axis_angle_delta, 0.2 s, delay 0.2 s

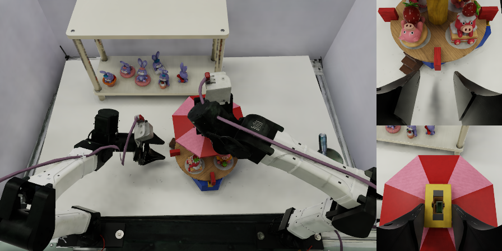R 252 -54 297, 87 13 -48, 15 -99 1, 36. L 240 94 127, 14 -95 -29, -99 -14 -1, 50. Camera -178 -6 942, 53 1 -85, 1 -100 -1

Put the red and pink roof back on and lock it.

right position: -0.2 -0.1 -1.7; rotation: -0.25 0.95 0.18 0.6; gripper: 2.0
left rotation: -0.37 -0.92 -0.12 0.1
